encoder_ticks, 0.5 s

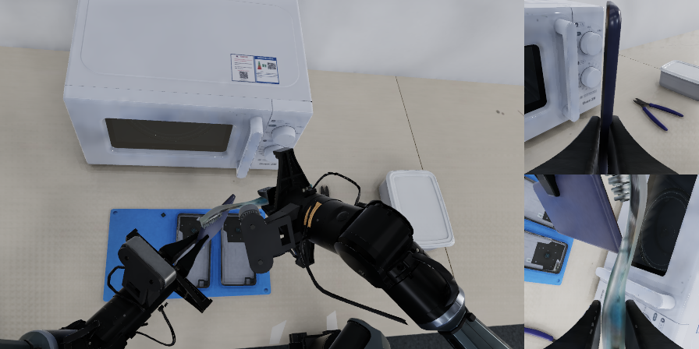R joints 44 57 -61 -11 63 -65, 215 -156 312, 52 26 -82, 78 25 57, 15. L joints -82 97 -30 -43 -61 18, 186 -61 206, 70 -70 -16, -71 -71 -1, 6. Camera -5 -10 867, 41 -22 -88, -8 -98 21
2544,2699,1352,1920,2768,1305,15,1110,3155,1708,1556,1357,2255,6

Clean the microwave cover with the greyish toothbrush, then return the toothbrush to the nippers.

2544,2702,1351,1920,2764,1305,0,1111,3155,1708,1562,1357,2252,0
